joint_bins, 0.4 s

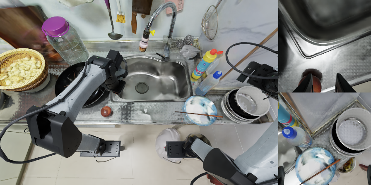R joints -37 73 100 -83 0 0, 217 -394 334, 45 -33 -83, -60 -80 0, 98. L joints -18 91 75 -69 0 5, 284 142 131, 8 -2 -100, -38 -92 -1, 28. Camera 4 8 709, 42 2 -91, 1 -100 -2

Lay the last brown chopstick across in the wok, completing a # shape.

128 128 128 128 128 128 255 89 133 133 134 126 128 74
